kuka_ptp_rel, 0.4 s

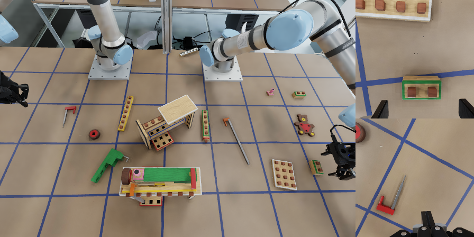R joints 49 -88 108 -111 -89 -70, 457 -587 207, 0 0 -100, 50 -87 0, 0. L joints -53 -134 -67 -69 90 133, 685 737 76, 0 0 -100, -100 9 0, 88. Camera 869 24 809, -50 5 -87, 2 100 4

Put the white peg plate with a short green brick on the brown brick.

L: PTP_REL {A1 -0.03, A2 -0.71, A3 -0.79, A4 1.50, A5 0.00, A6 -0.02}
L: GRIP(87.4)
